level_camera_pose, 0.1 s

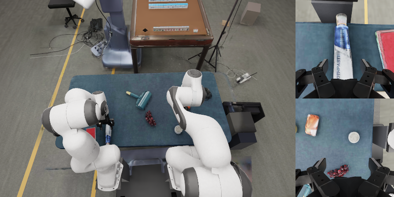R 208 931 478, -2 100 -4, -2 -4 -100, 85. L -345 1183 422, 3 89 -45, -100 0 -5, 66. Camera 1238, -2 86 50, 100 2 0
R552733369498600496498496400085 L414796355503589455400500495066

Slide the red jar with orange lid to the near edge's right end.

L410778360505589455401500490066
